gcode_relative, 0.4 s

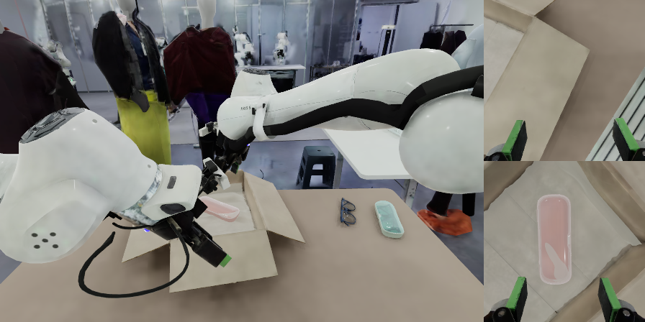R 636 57 155, 17 28 -94, 84 -54 -1, 75. L 285 49 190, 34 -43 -84, -79 -62 0, 83. Camera -103 -29 558, 90 4 -43, 3 -100 -3

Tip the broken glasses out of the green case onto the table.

T1 G91 G1 X-1.2 Y-98.7 Z2.7 A-2.2 B3.6 C-13.9 S83.0
